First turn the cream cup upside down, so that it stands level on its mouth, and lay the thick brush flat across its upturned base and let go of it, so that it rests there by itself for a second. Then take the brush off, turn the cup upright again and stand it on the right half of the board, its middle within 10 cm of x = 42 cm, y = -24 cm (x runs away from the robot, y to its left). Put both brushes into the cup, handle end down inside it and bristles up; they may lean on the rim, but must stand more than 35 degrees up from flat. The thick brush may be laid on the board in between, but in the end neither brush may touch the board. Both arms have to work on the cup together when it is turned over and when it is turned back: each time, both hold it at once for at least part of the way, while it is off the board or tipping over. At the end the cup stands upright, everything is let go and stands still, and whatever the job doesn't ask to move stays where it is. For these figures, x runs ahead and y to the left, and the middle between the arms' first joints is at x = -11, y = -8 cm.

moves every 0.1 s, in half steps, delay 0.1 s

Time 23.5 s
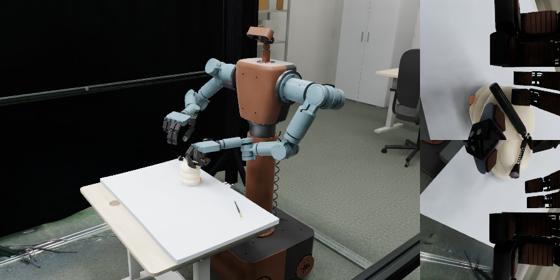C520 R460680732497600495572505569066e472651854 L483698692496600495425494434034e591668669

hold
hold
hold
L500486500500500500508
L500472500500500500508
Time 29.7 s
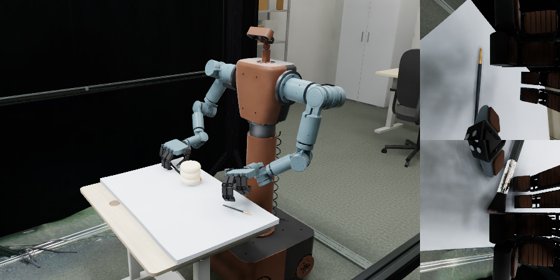C520 R450723739495600497593505537032e484666841 L522709629496596471490471405051e606674661

hold
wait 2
R500488500 L500488500
R500476500 L500476500
R500448500500500500509 L496452499509504504507
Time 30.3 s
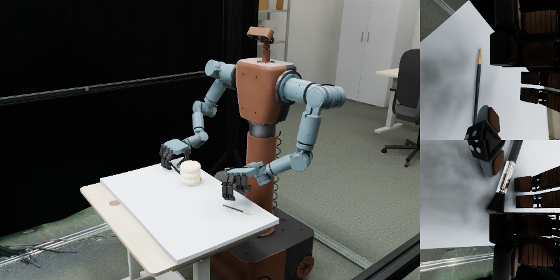C520 R450720739495600497593506537036e484665842 L522707629496596471490471405051e607674659

R500424500500500500508 L490434501517508507507
R502402497498500499514 L483438501530514516519
R506388494498500499511 L478452500543518519516
R526398469498498496525 L478460497544520517522
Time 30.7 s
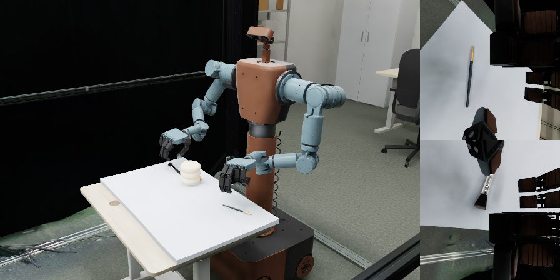C520 R450701739494600499593506537051e484664844 L519695630486599494482492402071e613675651

R545416443498496496521 L476462496543518519516
R565448421497494493530 L478462497543518519522
R576474409499494494522 L478462497543520519516
R578490405501492496530 L479464496544518517521
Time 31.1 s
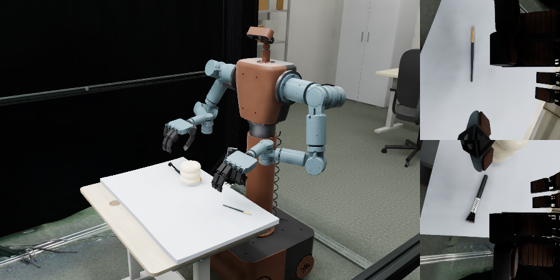C520 R462690724497600499591503540090e487668834 L514688630475592530467521408099e618673641

R576498404499492494522 L478462497544518517516
R567500417499494497523 L479466496538516516518
R557498430499496497515 L484472494532514514512
R539500452499498497512 L491480496521508509509
